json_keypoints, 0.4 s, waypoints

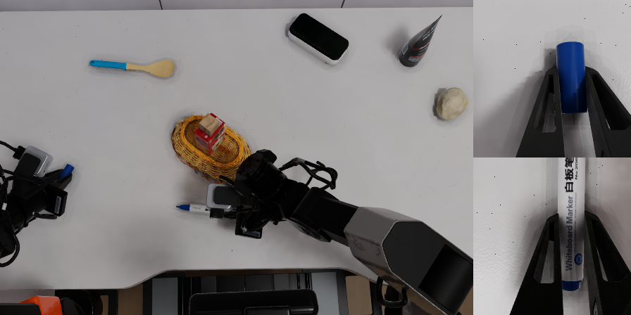R 201 30 19, 8 60 -79, 99 -11 1, 15. L 275 348 14, 64 -31 -71, -44 -90 0, 16. Camera 31 13 909, 30 0 -96, -1 -100 0
{"right": {"points": [191.7, -42.5, 114.3, 183.7, 31.9, 18.9, 218.1, 28.1, 19.3]}, "left": {"points": [199.2, 384.9, 98.5, 267.7, 331.7, 13.7, 283.3, 363.7, 13.7]}}

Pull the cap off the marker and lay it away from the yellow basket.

{"right": {"points": [191.0, -42.1, 113.5, 167.8, 33.9, 17.9, 232.2, 26.8, 18.6]}, "left": {"points": [199.1, 384.9, 97.9, 260.8, 318.3, 12.9, 289.5, 377.0, 12.8]}}
